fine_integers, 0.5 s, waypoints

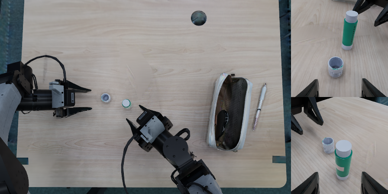R 326 34 69, 64 68 -37, 73 -69 0, 49. L 373 178 54, 5 -91 -41, -99 -8 6, 49. Camera 300 3 860, 10 1 -100, 0 -100 -1
32608,3427,6851,-20961,-9049,-14234,4898,37251,17765,5399,16013,-14196,9709,4929

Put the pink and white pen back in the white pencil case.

32800,3135,7840,-20688,-9149,-14529,4952,37964,17852,6676,15828,-14803,10086,5006
